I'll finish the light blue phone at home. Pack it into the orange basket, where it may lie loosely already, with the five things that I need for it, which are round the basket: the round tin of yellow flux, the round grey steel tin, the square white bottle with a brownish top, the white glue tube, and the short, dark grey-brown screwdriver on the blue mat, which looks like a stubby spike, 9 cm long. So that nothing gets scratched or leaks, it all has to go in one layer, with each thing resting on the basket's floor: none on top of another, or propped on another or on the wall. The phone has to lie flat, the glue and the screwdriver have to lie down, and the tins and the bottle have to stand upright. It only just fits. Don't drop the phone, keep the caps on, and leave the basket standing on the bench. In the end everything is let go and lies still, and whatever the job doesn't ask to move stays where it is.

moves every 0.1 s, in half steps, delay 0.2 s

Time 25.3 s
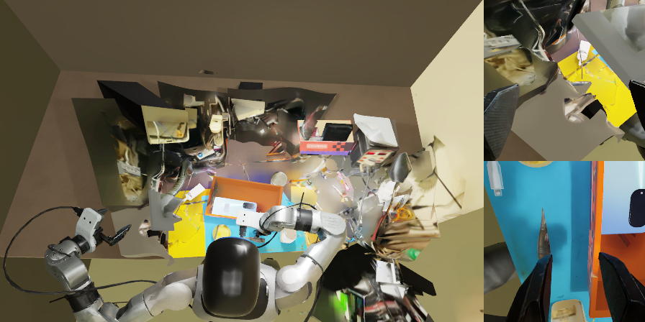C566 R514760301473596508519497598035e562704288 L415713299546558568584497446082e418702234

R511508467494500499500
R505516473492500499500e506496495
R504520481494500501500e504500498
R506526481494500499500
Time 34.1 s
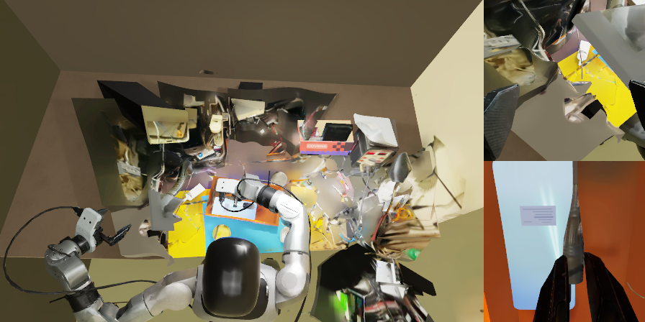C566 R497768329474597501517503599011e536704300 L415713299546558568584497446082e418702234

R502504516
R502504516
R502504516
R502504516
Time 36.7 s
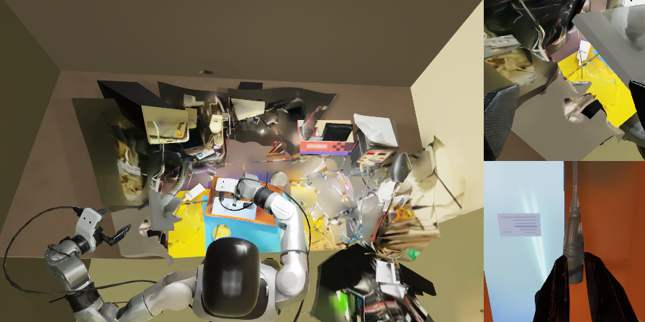C566 R496773332473596502516502599011e532708299 L415713299546558568584497446082e418702234

R500504496500502500506
R502504496
R502502496
R500502498
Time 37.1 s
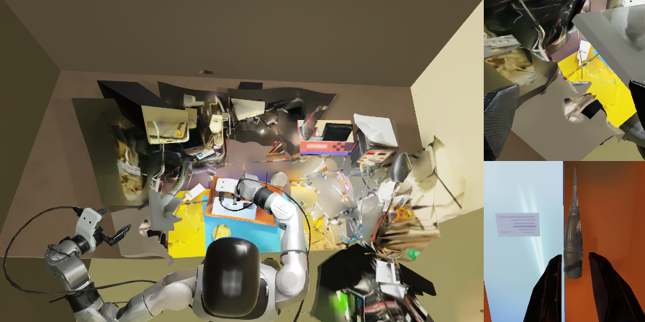C566 R496773332474596503517501599019e532708299 L415713299546558568584497446082e418702234

hold
hold
R498476498
R498452498
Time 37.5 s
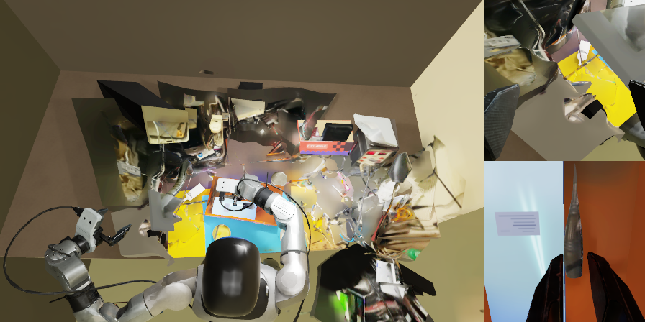C566 R496774332474596503517501599017e532708299 L415713299546558568584497446082e418702234

R508436501500510500540
R515438504500520502540
R523460506500528502540
R523474508500530502527
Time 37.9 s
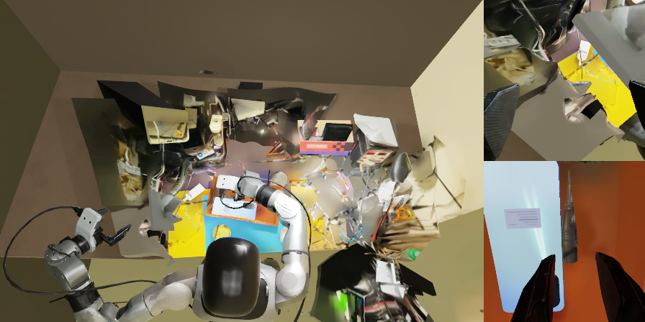C566 R498766332474597504521501598040e535704300 L415713299546558568584497446082e418702234

R525484511500528502515
R527490511500530502505
R530494513502530504500
R527494511502530504500
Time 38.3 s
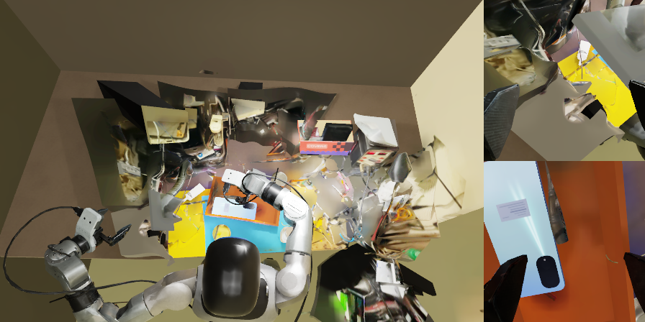C566 R502762334475596509538501593076e539702299 L415713299546558568584497446082e418702234

R528494513502530504500
R528494513502530502500
R528494513502530502500
R530494515502530504500e515516494
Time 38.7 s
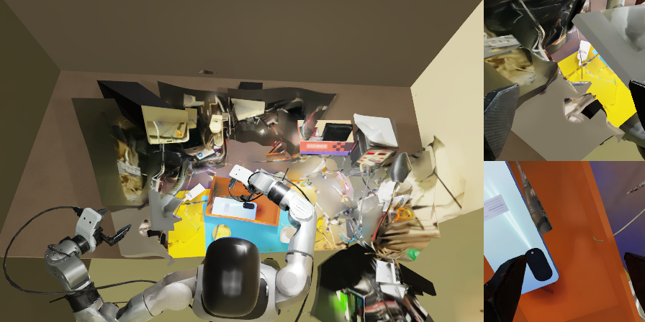C566 R508762336476596515554500584076e542703299 L415713299546558568584497446082e418702234

R532494515502530504500e515518492
R532492519504530502500
R535490522506532499500
R532492519504532502500
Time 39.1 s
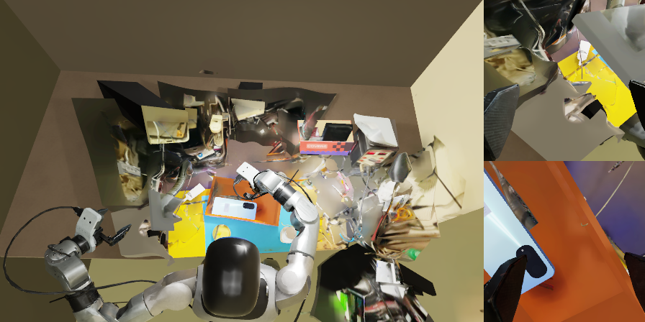C566 R513763337478596518568502573076e545706298 L415713299546558568584497446082e418702234

R530494515502532504500
R532494515502530504500
R532494515502530504500
R530494515502530504500
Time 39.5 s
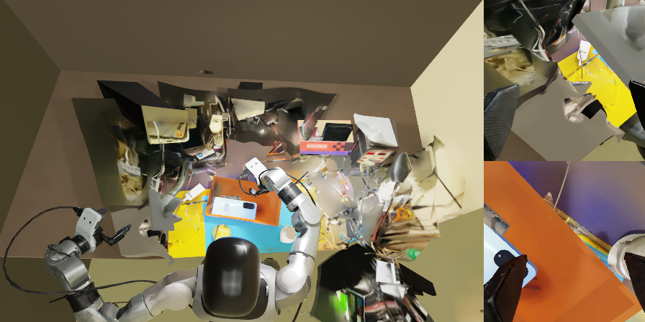C566 R519762340483595525581499559076e547708297 L415713299546558568584497446082e418702234

R530494515502530504500
R530494515502530502500
R530494513502530502500
R530494513502530504500e512496497
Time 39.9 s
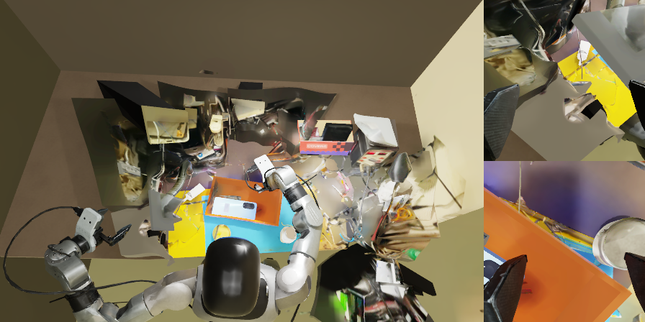C566 R525762342487595528590500544076e549709296 L415713299546558568584497446082e418702234

R527496511502530504500e512494497
R528496515504528504500
R515496512504518504500
R515498510502518502500
